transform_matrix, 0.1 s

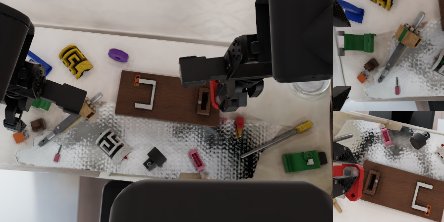R 330 -73 136, -10 9 -99, 97 21 -8, 24. L 278 361 114, -4 24 -97, -98 18 8, 100. Camera 135 36 855, 21 2 -98, 9 -100 0
right matrix: -0.205 0.974 -0.096 0.330 0.973 0.213 0.089 -0.073 0.108 -0.075 -0.991 0.136; gripper: 0.024
left matrix: -0.191 -0.981 -0.040 0.278 -0.956 0.177 0.235 0.361 -0.223 0.083 -0.971 0.114; gripper: 0.100

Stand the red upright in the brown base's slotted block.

right matrix: -0.179 0.978 -0.105 0.332 0.976 0.190 0.106 -0.065 0.123 -0.083 -0.989 0.138; gripper: 0.000
left matrix: -0.192 -0.981 -0.039 0.278 -0.956 0.178 0.234 0.361 -0.223 0.083 -0.971 0.114
